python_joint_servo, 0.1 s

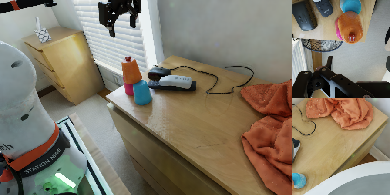R joints 25 -30 -13 -150 10 122 -91, 364 131 279, -4 26 -96, -99 -15 0, 89. Camera 98 -380 438, 40 67 -62, 78 -61 -16
arm.servo_j([0.433, -0.524, -0.222, -2.611, 0.182, 2.124, -1.595])
arm.gripper.move(0.089)

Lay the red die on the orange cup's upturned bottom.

finish()
